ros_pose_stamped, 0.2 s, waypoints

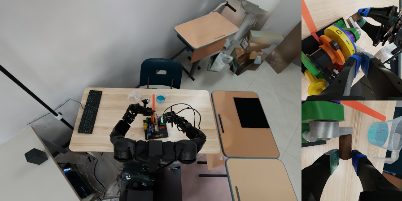R 381 -104 81, 57 44 -69, 74 11 67, 17. L 341 1 176, 14 -69 -71, -25 -72 64, 0. Camera -172 31 1268, 50 0 -87, 3 -100 2
right_pose: {position: {x: 0.3808, y: -0.1037, z: 0.0806}, orientation: {x: 0.551, y: 0.738, z: 0.377, w: 0.102}}
right_gripper: {position: 0.0165}
left_pose: {position: {x: 0.3411, y: 0.0010, z: 0.1759}, orientation: {x: 0.921, y: -0.093, z: 0.114, w: 0.361}}
left_gripper: {position: 0.0000}

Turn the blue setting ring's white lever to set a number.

right_pose: {position: {x: 0.3799, y: -0.1037, z: 0.0814}, orientation: {x: 0.551, y: 0.737, z: 0.378, w: 0.103}}
right_gripper: {position: 0.0000}
left_pose: {position: {x: 0.3413, y: -0.0070, z: 0.1779}, orientation: {x: 0.911, y: -0.045, z: 0.122, w: 0.392}}
